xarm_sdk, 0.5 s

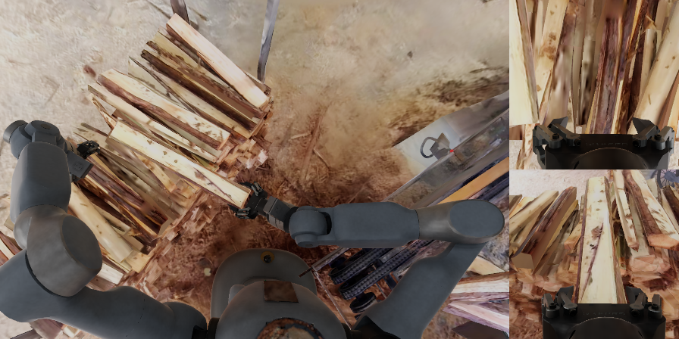R 362 128 970, 35 69 -63, 89 -45 0, 75. L 427 582 1018, 9 16 -98, -88 48 0, 93. Camera 220 59 1937, 23 1 -97, 4 -100 0
right.set_servo_cartesian([361.9, 127.9, 969.9, 179.8, -50.7, 63.4])
right.set_gripper_position(621)
left.set_servo_cartesian([427.1, 581.7, 1018.2, 179.8, 10.6, -118.5])
left.set_gripper_position(768)

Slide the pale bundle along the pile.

right.set_servo_cartesian([358.1, 125.1, 966.0, 180.1, -50.0, 63.2])
right.set_gripper_position(287)
left.set_servo_cartesian([486.9, 525.2, 1017.3, 180.4, 10.3, -117.5])
left.set_gripper_position(772)
